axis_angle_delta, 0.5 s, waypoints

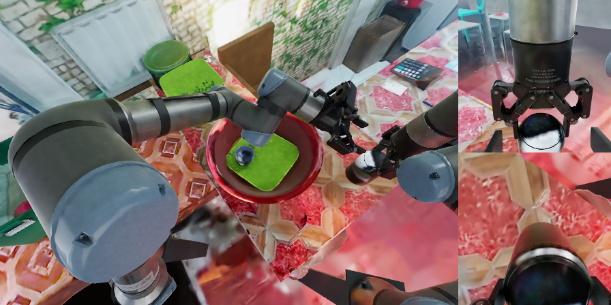R 391 -335 381, 1 9 -100, -99 17 0, 82. L 404 -260 478, -16 -89 -42, -98 17 0, 87. Camera 72 3 962, 43 18 -88, 20 -97 -10

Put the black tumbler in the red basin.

right position: 0.0 0.0 9.6; rotation: 0.41 -0.91 0.00 0.2; gripper: 4.2
left position: 0.0 0.0 0.0; gripper: 8.8
